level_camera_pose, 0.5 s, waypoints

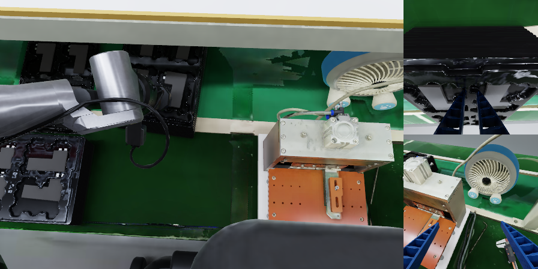R 455 617 75, -26 57 78, 95 1 31, 101. L -127 761 322, 6 94 34, -99 1 14, 17. Camera 882, 0 96 28, 100 0 0
R614654269474557578595501531101 L468690331506594534401501514017

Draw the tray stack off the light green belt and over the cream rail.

L469689328506594533401501514000
